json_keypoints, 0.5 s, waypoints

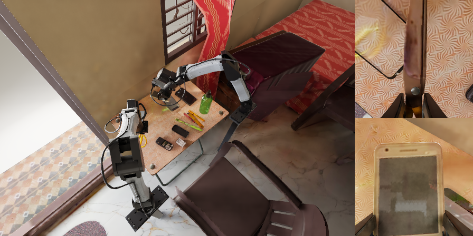R 419 -63 93, 47 27 -84, 47 -88 -2, 54. L 311 185 74, 12 -11 -99, -66 -75 1, 17. Camera -152 353 946, 38 -37 -85, -70 -71 0
{"right": {"points": [362.2, -95.1, 194.2, 401.2, -29.9, 94.2, 435.9, -95.6, 92.5]}, "left": {"points": [296.6, 198.0, 192.2, 298.4, 170.6, 73.9, 323.1, 198.6, 73.7]}}

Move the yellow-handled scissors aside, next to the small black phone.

{"right": {"points": [388.3, -43.1, 161.3, 432.9, 2.4, 58.2, 449.6, -27.5, 57.9]}, "left": {"points": [256.0, 209.1, 183.9, 273.2, 194.4, 65.6, 278.0, 213.8, 65.6]}}
